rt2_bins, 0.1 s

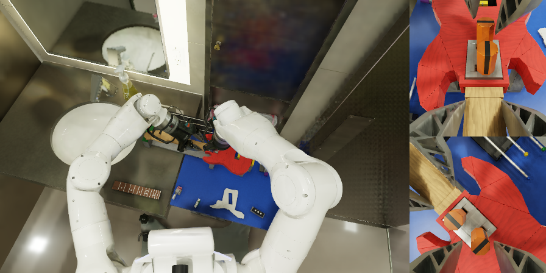R 470 -112 130, 15 9 -98, 46 -89 -1, 26. L 494 -46 83, -21 -68 -70, -96 29 0, 35. Camera 40 -39 1083, 44 -2 -90, -2 -100 1

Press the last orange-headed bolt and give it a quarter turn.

0 128 128 128 128 128 128 178 128 128 128 128 128 128 255
